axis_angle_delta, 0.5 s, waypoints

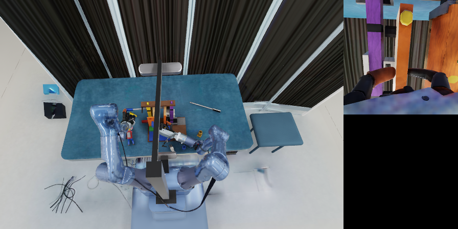R 397 1 139, 99 4 -14, -4 100 -3, 16, tips 4 103 105, -8 119 133, -13 79 74, -29 85 66, -47 88 59. L 456 257 230, 93 19 31, 30 8 -95, 18, tips -3 105 107, 14 125 133, 23 76 91, 36 82 75, 55 87 71. Camera -157 -29 1265, 47 -2 -88, -5 -100 -1

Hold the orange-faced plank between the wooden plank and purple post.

right position: 0.1 0.0 0.3; rotation: -0.62 -0.63 0.47 3.2; gripper: 0.0; thumb: 0.0 0.0 0.0; index: 0.0 0.0 0.0; ring: 0.0 0.0 0.0; little: 0.0 0.0 0.0
left position: 0.0 -0.5 0.0; gripper: 0.0; thumb: 0.0 0.0 0.1; index: 0.0 0.0 0.0; ring: 0.0 0.0 0.0
